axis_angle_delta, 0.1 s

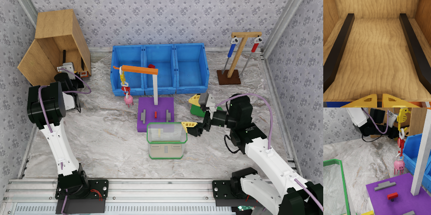R 228 -99 234, 31 93 -19, 95 -32 -3, 93. L 544 433 54, 94 17 -29, 17 -98 0, 3. Camera -153 -5 943, 49 0 -87, 0 -100 0

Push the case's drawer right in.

right position: 0.9 -3.5 -0.2; rotation: -0.95 0.01 0.31 6.7; gripper: 9.4
left position: 0.0 -0.2 -2.6; rotation: -0.24 0.97 0.03 3.8; gripper: 0.2
